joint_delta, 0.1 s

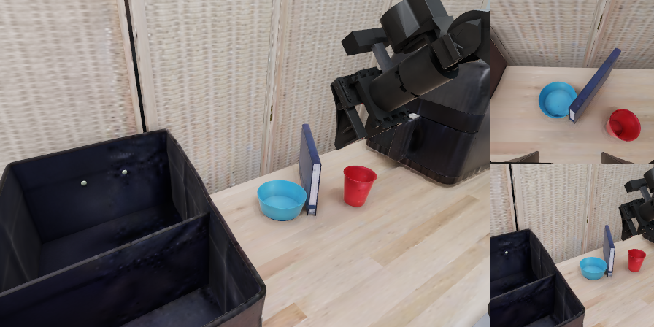R joints 1 71 72 -43 0 -1, 330 2 235, 73 0 -68, 2 -100 2, 74. Camera -9 461 491, 72 -48 -50, -54 -84 2

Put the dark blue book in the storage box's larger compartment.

R501517507509514513487
